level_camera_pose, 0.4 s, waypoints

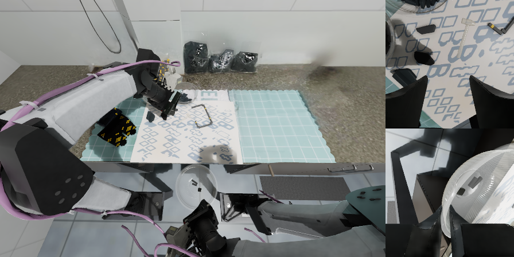R 36 525 -62, -28 88 38, -33 -46 83, 9. L -118 435 319, 32 88 36, 78 -3 -62, 68. Camera 561, -1 89 45, 100 1 0
R509631234472588538467454583009 L471609330532588536578497438068

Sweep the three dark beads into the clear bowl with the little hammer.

R510616250474587541482454587000 L447591321514594532592499461085
